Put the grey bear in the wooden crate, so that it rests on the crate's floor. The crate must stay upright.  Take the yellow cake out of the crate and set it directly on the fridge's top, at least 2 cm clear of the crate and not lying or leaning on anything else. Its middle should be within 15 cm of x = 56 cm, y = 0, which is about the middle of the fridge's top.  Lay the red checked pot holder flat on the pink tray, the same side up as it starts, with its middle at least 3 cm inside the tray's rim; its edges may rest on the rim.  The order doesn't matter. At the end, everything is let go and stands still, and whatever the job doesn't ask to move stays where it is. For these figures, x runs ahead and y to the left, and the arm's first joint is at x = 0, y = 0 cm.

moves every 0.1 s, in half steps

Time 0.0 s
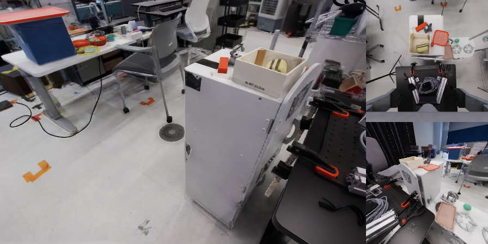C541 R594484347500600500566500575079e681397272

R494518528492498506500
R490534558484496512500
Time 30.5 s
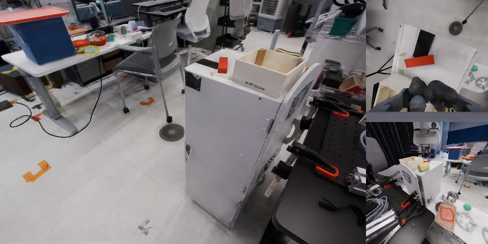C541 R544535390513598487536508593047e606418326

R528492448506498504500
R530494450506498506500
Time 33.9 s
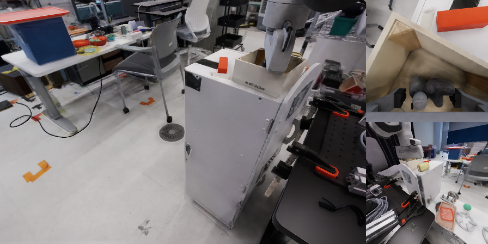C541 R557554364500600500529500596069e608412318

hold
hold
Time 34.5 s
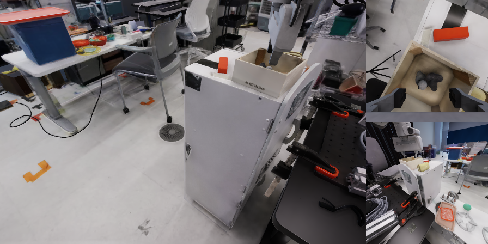C541 R557539364500600500529500596069e617404313

R504396498
R504398496
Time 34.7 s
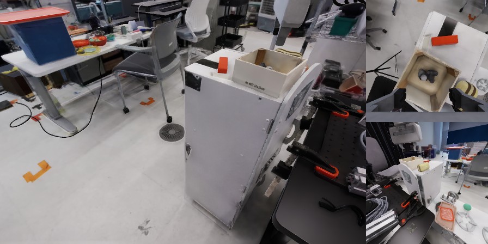C541 R557528364500600500529500596069e624399310

R504442498
R504484498
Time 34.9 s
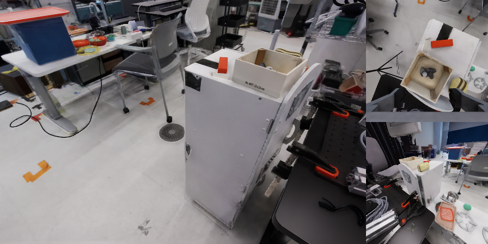C541 R557522364500600500529500596069e629397308

R502514500
R498506500
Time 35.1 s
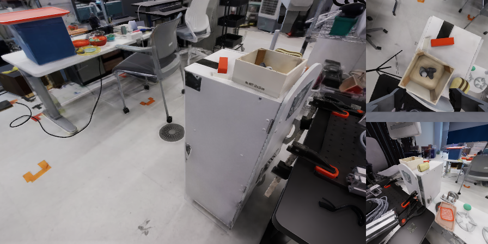C541 R557524364501600501529499596069e628398308

R498494500
R500496500
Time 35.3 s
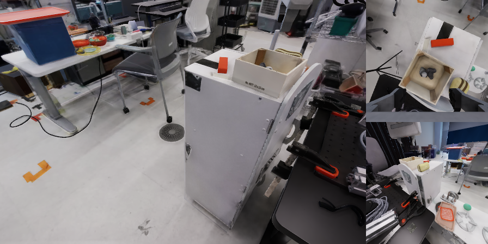C541 R557524364500600501529499596069e628398308

hold
hold
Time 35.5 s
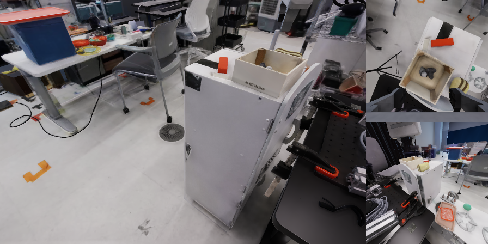C541 R557523364500600500529499596069e628397308

hold
hold
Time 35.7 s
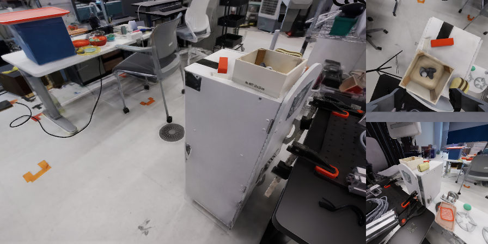C541 R557523364500600500529499596069e628397308

hold
hold
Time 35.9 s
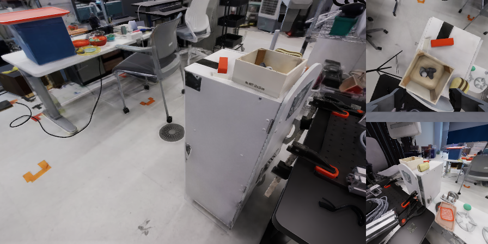C541 R557523364500600500529500596069e628397308

hold
hold
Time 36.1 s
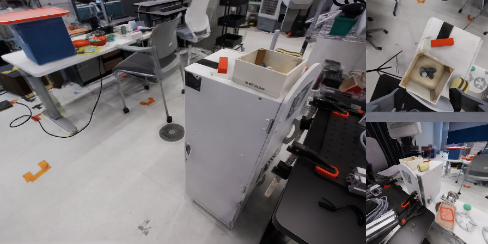C541 R557523364500600500529500596069e628397308

hold
hold
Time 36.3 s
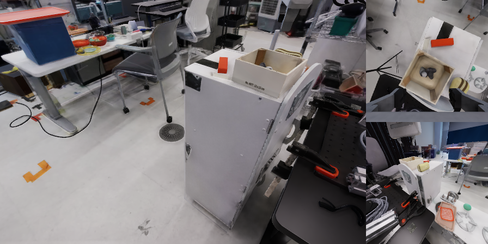C541 R557523364500600500529500596069e628397308

hold
hold
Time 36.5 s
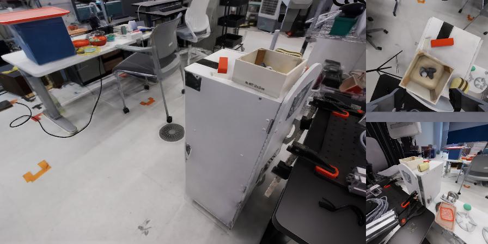C541 R557523364500600500529500596069e628397308

done
